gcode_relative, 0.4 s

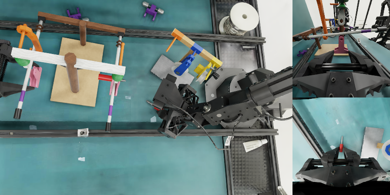R -39 -222 17, 21 33 -92, 88 -47 3, 13. L 33 140 72, -13 -99 -8, -99 13 1, 53. Camera -171 -3 758, 22 -22 -95, -3 -97 22

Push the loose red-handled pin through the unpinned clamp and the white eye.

T1 G91 G1 X0.4 Y-0.6 Z1.5 A-0.1 B0.1 C0.1 S0.0
T2 G91 G1 X-0.2 Y0.8 Z-1.7 A0.5 B0.2 C0.1 S40.9
